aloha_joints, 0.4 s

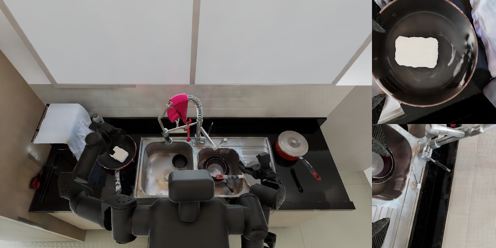R joints 19 -9 -28 -154 17 71 58, 379 -345 418, 79 20 -57, 26 -96 3, 95. L joints -43 58 -37 -82 154 14 84, 502 400 331, 12 -4 -99, 89 -44 12, 93. Camera -161 25 1569, 56 -2 -83, -2 -100 2
[-0.746, 1.012, -0.650, -1.429, 2.681, 0.247, 1.469, 0.99, 0.324, -0.150, -0.497, -2.683, 0.292, 1.247, 1.007, 1.00]

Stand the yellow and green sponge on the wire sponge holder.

[-0.868, 0.988, -0.773, -1.292, 2.623, 0.362, 1.468, 1.00, 0.324, -0.150, -0.497, -2.683, 0.292, 1.247, 1.007, 1.00]
